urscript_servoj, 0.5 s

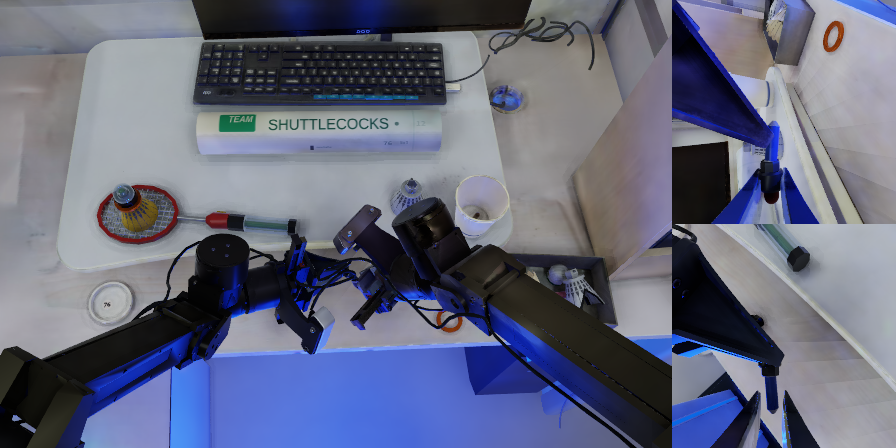R joints 34 87 60 -27 -15 -7, 303 -42 125, 30 53 -79, 73 -66 -17, 15. L joints -29 97 42 32 38 97, 324 -10 117, 30 -90 -31, -28 23 -93, 15. Camera 14 5 909, 43 -2 -90, -5 -100 -1
servoj([0.5847, 1.5109, 1.0536, -0.4650, -0.2697, -0.1190]) # right
rq_move(211) # right
servoj([-0.5025, 1.6855, 0.7387, 0.5524, 0.6611, 1.6924]) # left
rq_move(212) # left

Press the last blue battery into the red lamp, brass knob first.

servoj([0.5817, 1.5138, 1.0461, -0.4619, -0.2759, -0.1195]) # right
rq_move(255) # right
rq_move(255) # left
